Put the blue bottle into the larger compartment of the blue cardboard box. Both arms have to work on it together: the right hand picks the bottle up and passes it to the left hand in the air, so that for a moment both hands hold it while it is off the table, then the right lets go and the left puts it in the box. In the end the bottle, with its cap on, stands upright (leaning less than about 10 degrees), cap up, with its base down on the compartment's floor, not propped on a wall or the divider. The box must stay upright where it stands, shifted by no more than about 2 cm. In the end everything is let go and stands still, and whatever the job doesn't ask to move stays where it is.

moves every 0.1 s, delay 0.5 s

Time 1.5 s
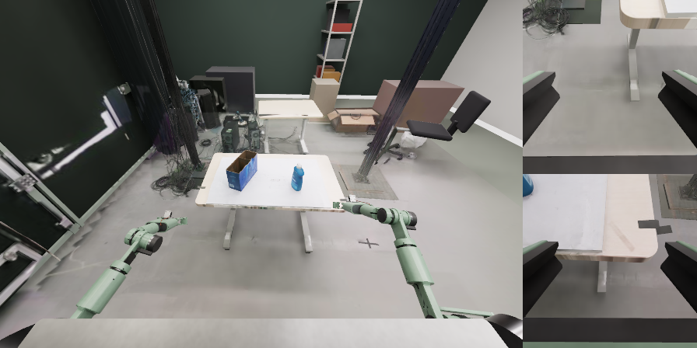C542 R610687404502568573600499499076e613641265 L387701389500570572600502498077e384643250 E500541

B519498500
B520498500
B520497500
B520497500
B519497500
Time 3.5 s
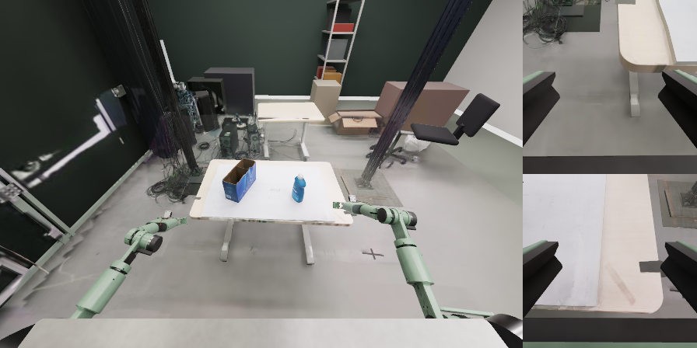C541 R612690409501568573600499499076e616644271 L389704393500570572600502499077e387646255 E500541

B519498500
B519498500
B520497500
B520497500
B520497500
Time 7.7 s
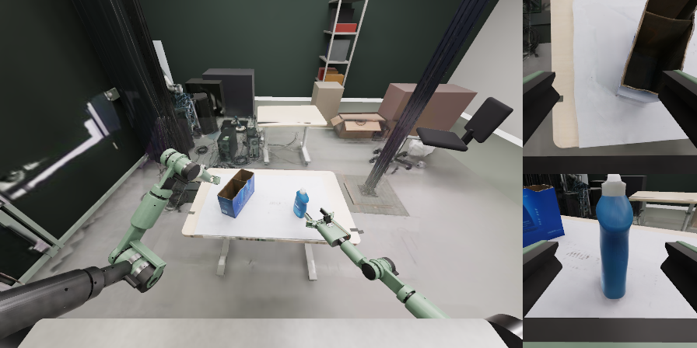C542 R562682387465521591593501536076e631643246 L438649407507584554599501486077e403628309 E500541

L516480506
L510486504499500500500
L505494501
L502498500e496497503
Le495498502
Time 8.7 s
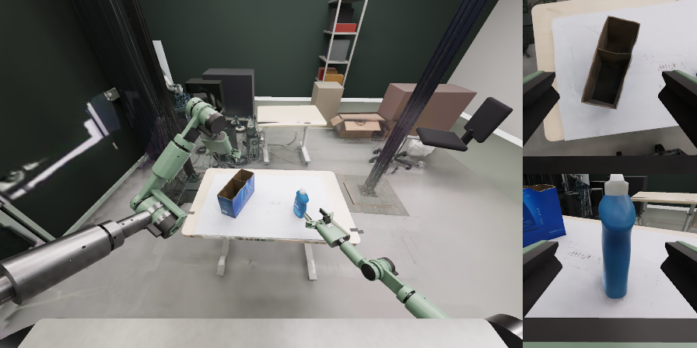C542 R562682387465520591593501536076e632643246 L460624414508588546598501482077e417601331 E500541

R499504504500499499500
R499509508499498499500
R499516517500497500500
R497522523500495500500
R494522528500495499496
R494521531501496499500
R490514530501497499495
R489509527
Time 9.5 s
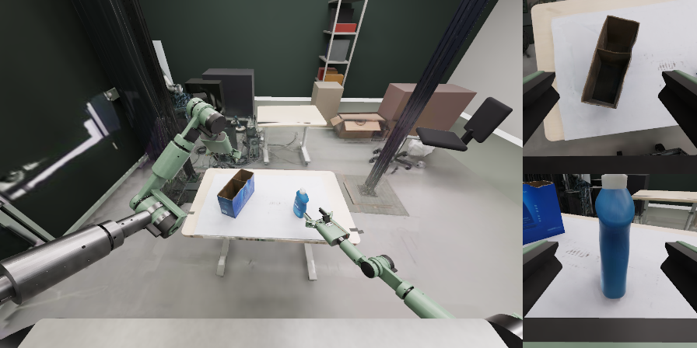C542 R562685390463521591593501538076e633642251 L461624414508588546598501482077e417601331 E500541

R489505523
R489504519
R493503513
R495501508
R498500504500500500460
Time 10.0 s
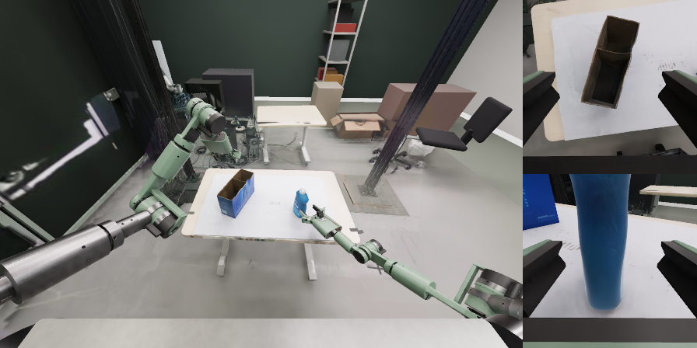C540 R564691408456522587589500545072e641634279 L464619415507588546599501484077e422596332 E500541

R499500501500500500460
R499500500500500500466
R500500500500500500483
R500500500500500500483
R500500500500500500483
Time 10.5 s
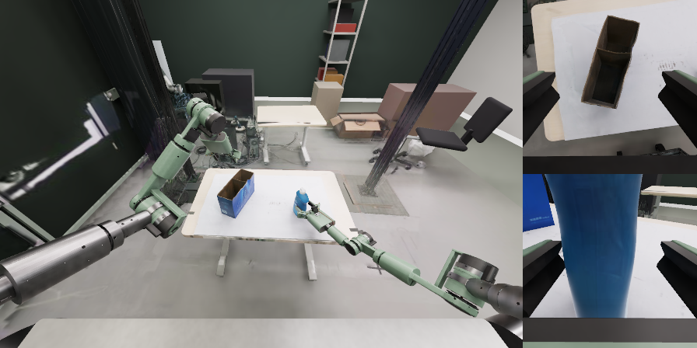C540 R560693415456521587589500545067e636633287 L464619415507588546599501484077e422596332 E500541

R499493501 L502499500
R497486501 L505498500
R488476502500501500490 L510497500500500500493
R479468503500502500490 L514495500500500500493e501490505
R469464503500504501490 L519492500500501500491e502487507
R459460504500505501490 L522491500
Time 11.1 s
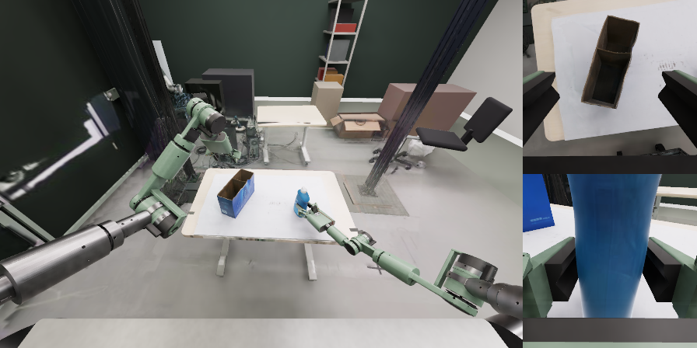C540 R559693415455522587589500546045e635634287 L464619415507588546599501484077e422596332 E500541

R452461504499505502490 L527489500500500500495
R449463504499505502490 L530488499
R447464505499505501490 L531488499500500500493e513479506
R445466506499505501490 L531488499e511478506
R444468506500505501490 L527488500
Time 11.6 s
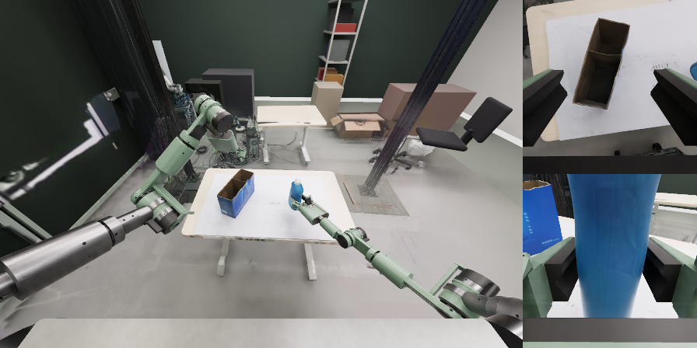C540 R547677417459521589591498542045e624637280 L470617415507588546599501484067e425591334 E500541

R442470506500505501490 L525489500
R447474505500505501490 L521492500
R453475505501505497490 L516493500e502486504
R465476507502505497490e492490528 L511495499e496487506
R475475509503505497490e494491526 L507496500
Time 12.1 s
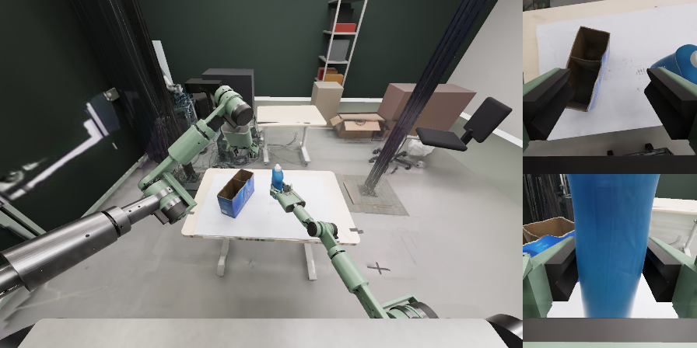C540 R520657420467522592594499534045e583637272 L486611415506589546599501485059e432581336 E500541

R488481507504503497490e497494516 L503498501
R497493502502500498490
hold
hold
hold
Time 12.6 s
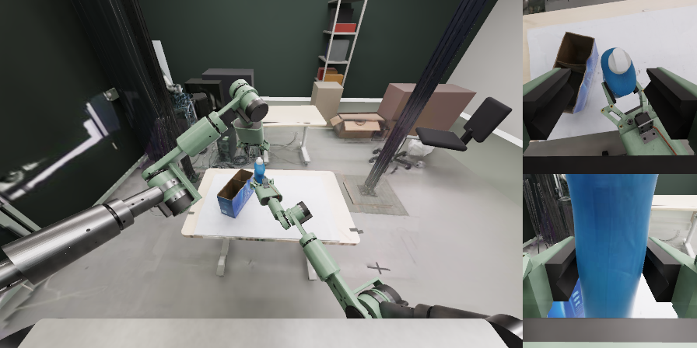C540 R499649421473524593596504527044e566630277 L496607415507588546599501484059e437574337 E500541

hold
L501503502
L500506505
L500512509
L500516512e492499503
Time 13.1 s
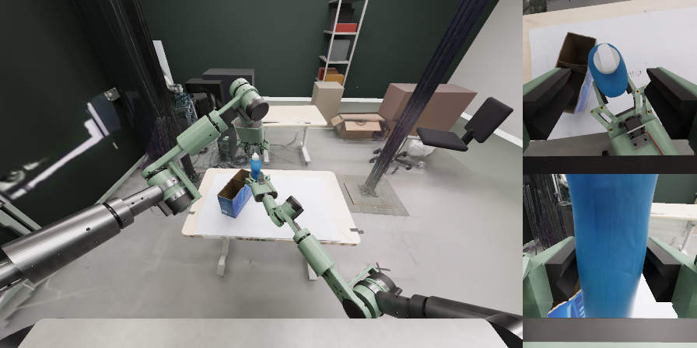C540 R496644422474521594597501526044e565628280 L496607415507588546599501484059e437573337 E500541

L501518512e491498504
L500519513
L500516510
L501513506
L501508504
L501505503e494498503
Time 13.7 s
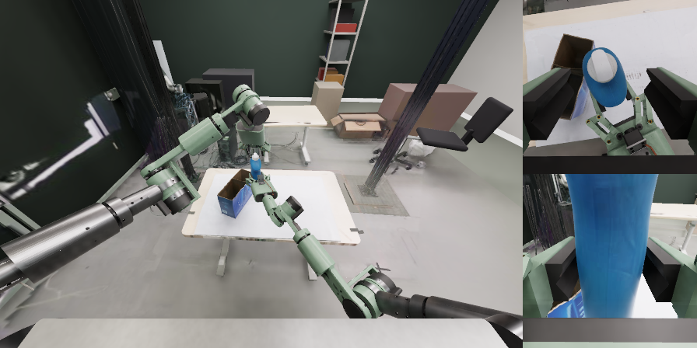C540 R496644422474521594597501526044e565628280 L497612419507588546599500483059e437573338 E500541

L500502502500501500460e492496504
L499500501501501500460
L499500500501500500467
L500501500500500500485
L500500500500500500485
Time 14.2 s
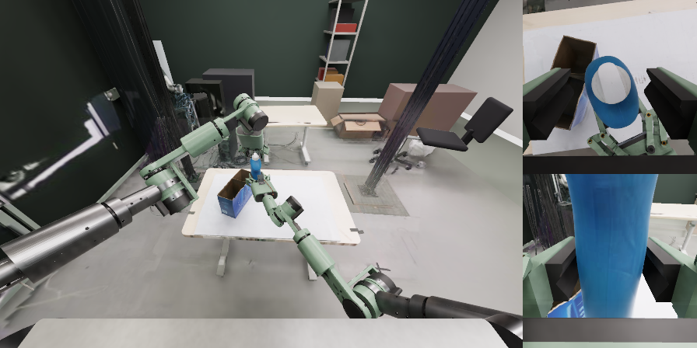C540 R496644422474521594597501526044e565628280 L496619424507588546599500484059e436573338 E500541

L500500500500500500485
hold
hold
hold
hold
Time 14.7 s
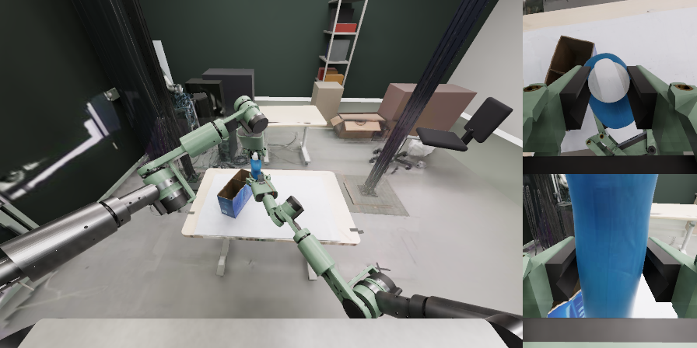C540 R496644422475521594597501526044e566628280 L496620424507588547599501484030e435572338 E500541

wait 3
R500500500500500500531
R500500499500501500531
R502499494500501500526
R502498490500500500508e519509503
R505497480e526513499 L495500500500502500490e488497505
R508495473 L491500501500505500490e480499507
R511494466 L481501503500509500490
R511493460 L476501502500512499490
R510494463e525512483 L467502502500516499490
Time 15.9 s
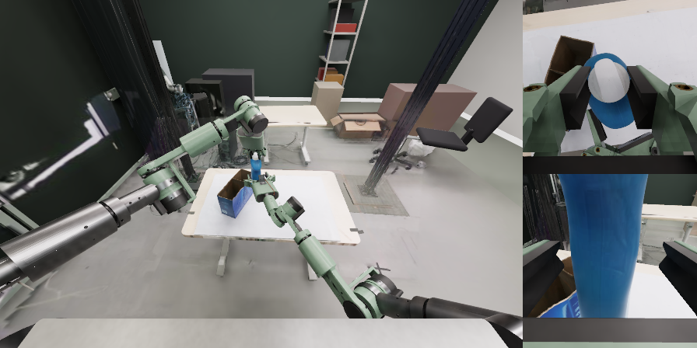C540 R497644420475521594597501525075e567629279 L497620424507588547599500484030e433573339 E500541

R508495468e528511493 L461503503500520500490
R508495479 L457504504499520500490
R505497486 L458503503499520499490
R502499494e512502508 L465502502500516499490
Re514501517 L472502502500512500490
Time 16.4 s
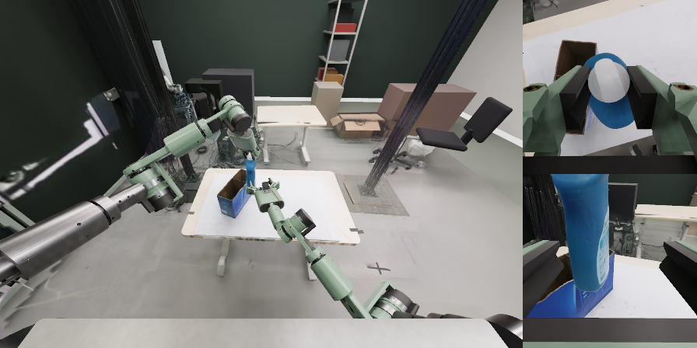C540 R501640403475521594597501526075e576636270 L489620424516588545594501466030e420575341 E500541

R501498501 L480501502500509500490
L487500501500506499490
Re506500508 L493500500
Re506500508
R501499501
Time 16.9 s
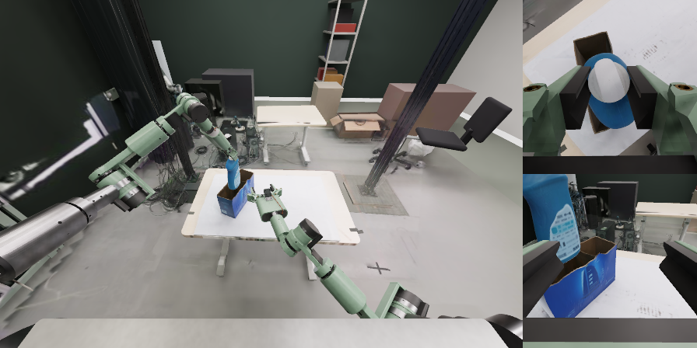C540 R503639394475522594597501526075e585639269 L467622425530588536576501435030e397579342 E500541

hold
hold
hold
L500506500
L500512500
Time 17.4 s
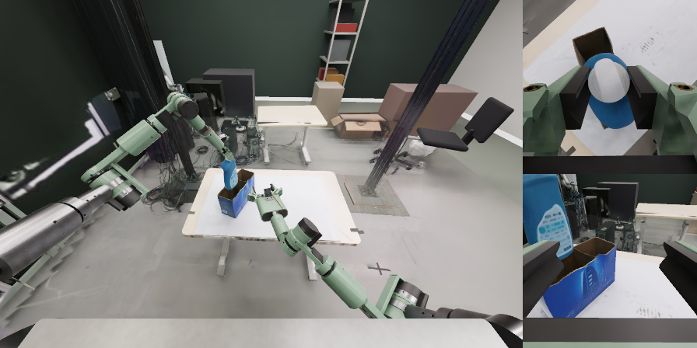C542 R499644393477521595597500523075e581644269 L461627424535588532568500427030e387584342 E500541

L500522500
L500531500
L500540500
L500545500
L500547499
L500548499
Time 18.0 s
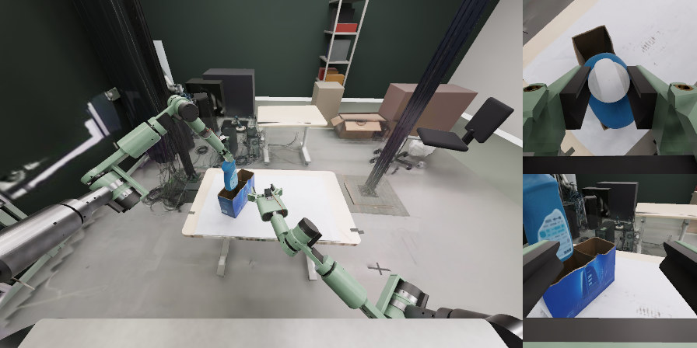C542 R500644393477521595597501523075e581644269 L460630424535588533568500427030e387586341 E500541

L500545499499500501490
L500541499
L500533499
L501526499e507513493
L501517499e506509494
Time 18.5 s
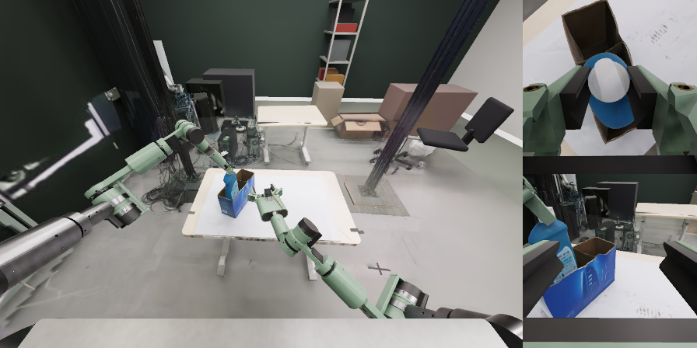C542 R500644393477521595597501523075e581644269 L460652425535588533569500427030e387596336 E500541

L501510499
L499506500
L500503500
hold
hold
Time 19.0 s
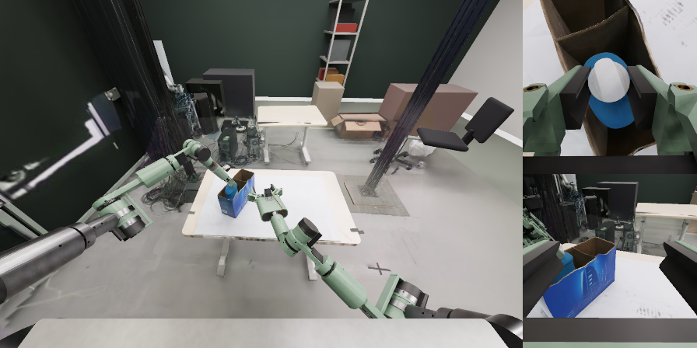C542 R500644393477521595597501523075e581644269 L459671424533589532569500427030e390603332 E500541

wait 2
L500500500500500500540
L499499500500500500540
L497493498500500500534
L495488496500500500515
L490477491
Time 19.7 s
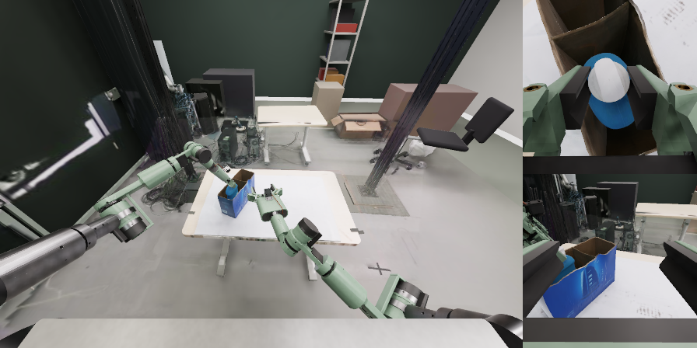C542 R500644393477521595597501523075e581644269 L460673425534588532569500427030e391604332 E500541

L486467488
L485464488
L484464487
L488473490
L493483494
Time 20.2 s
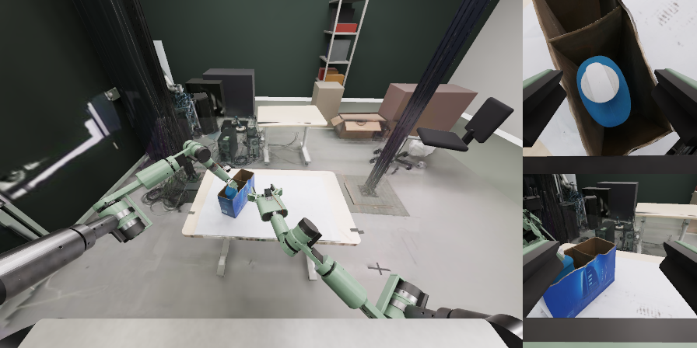C542 R500644393477521595597501523075e581644269 L460669422534588532568500427068e389604331 E500541

L496492498
L499498500
hold
hold
hold
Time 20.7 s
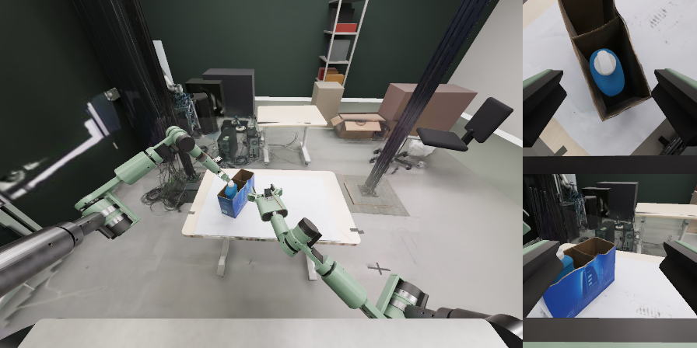C540 R504639395475521594597501525075e587639273 L456647418533588533570500428068e385597331 E500541

hold
hold
hold
hold
hold
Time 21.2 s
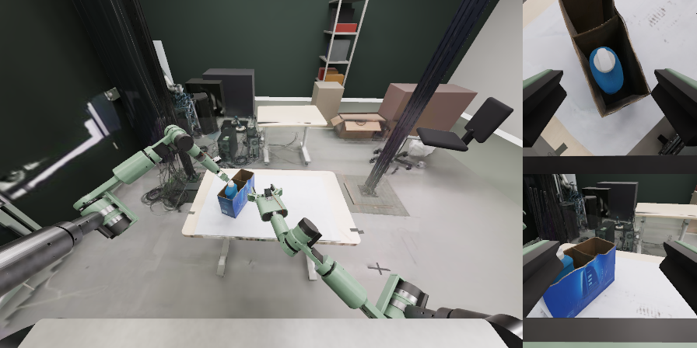C540 R504639395475521594597501525075e587639273 L456646417533588533570500428068e384596331 E500541

hold
hold
hold
hold
hold
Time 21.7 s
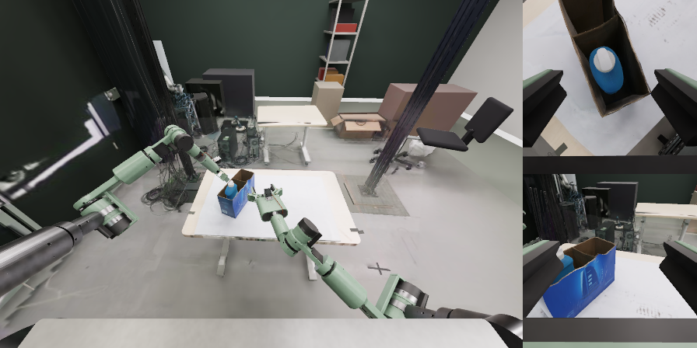C540 R504639395475521594597501525075e587639273 L456646417533588533570500428068e384596331 E500541

done
